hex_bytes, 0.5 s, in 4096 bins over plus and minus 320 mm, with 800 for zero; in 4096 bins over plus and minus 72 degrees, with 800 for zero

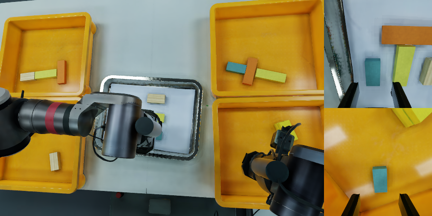R 171 652 -61, 0 100 0, 90 0 -43, 53. L -143 662 41, 0 100 0, 10 0 99, 46. Camera 720, -15 97 17, 99 15 0

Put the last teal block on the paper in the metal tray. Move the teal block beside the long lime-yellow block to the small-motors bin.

7F580B8457FF8027B30007FC7F08018008008001F8
